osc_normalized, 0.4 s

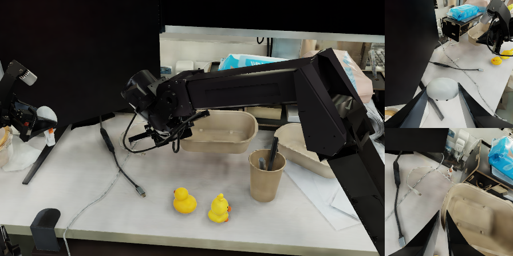R 394 91 107, 74 -1 -68, 24 -93 27, 8. L 358 357 157, 61 -61 -50, -71 -70 -1, 54. Camera -342 14 610, 83 4 -55, 5 -100 0

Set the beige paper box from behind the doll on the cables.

[-0.195, 0.278, -0.020, 0.022, 0.004, 0.196, 0.97, 0.000, 0.000, 0.000, 0.000, 0.000, 0.000, 0.67]
